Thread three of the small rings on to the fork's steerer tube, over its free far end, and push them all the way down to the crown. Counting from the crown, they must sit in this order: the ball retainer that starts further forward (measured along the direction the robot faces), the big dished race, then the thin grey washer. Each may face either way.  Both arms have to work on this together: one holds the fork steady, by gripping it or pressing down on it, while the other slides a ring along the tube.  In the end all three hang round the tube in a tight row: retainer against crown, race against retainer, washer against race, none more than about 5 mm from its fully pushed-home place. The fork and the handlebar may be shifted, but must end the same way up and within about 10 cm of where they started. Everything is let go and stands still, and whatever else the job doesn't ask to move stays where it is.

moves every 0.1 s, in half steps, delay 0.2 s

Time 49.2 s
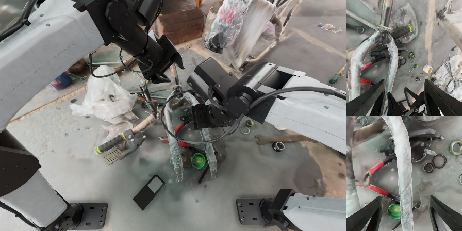C561 R532607300497596529599499514066 L504581327556580523571440537052

R553498502494492501500 L491506459486484492500
R546504509492490502500 L488506458485484491500
R551510518490490504500 L483516454483482487500
R565516528489492502500 L478524441478482488500
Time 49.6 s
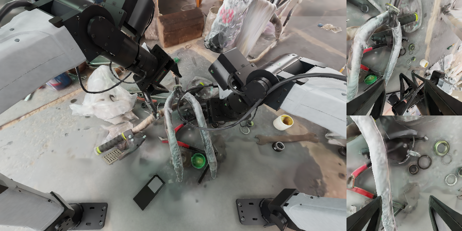C561 R542608304498597525599499512066 L502580317561577521562438548052

R557526535488492500500 L477520439477480486500
R546532544488490500500 L475520440477480486500
R541530555489490502500 L475524440474480485500
R521512546498490504500 L482524464480484491500
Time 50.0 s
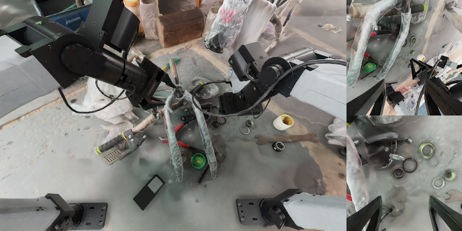C561 R555612309501598518600498509066 L498582305567572518551438559052

R519512550499490506500 L486522469481486493500
R521518553499492506500 L485526472484486493500
R527526559498494504500 L483526468484486493500
R517520543499494503500 L487520480488488496500
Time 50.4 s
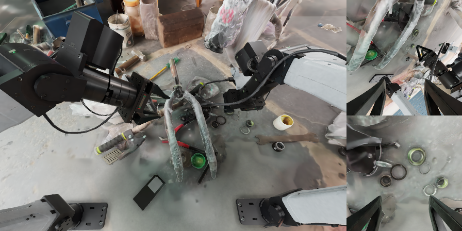C561 R562618318501599513600498509066 L495583296572568516541440569052

R509516537502492503500 L491518489490490499500
R505512535503494505500 L493522497491492501500
R506516532503494505500 L494524499492492502500
R505514527503494505500 L496522500495494503500
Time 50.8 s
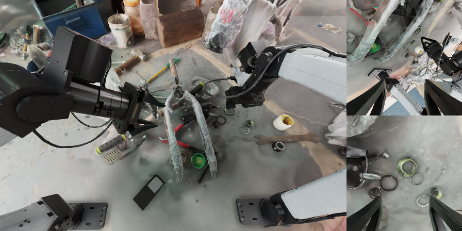C561 R565622322501599511600498509066 L493583292574566515537442573052

R500510523503494505500 L495520503498494504500
R498506520502496503500 L497518507498494504500
R495506519503496505500 L498518508499496506500
R494508518505496504500 L499518510499496506500
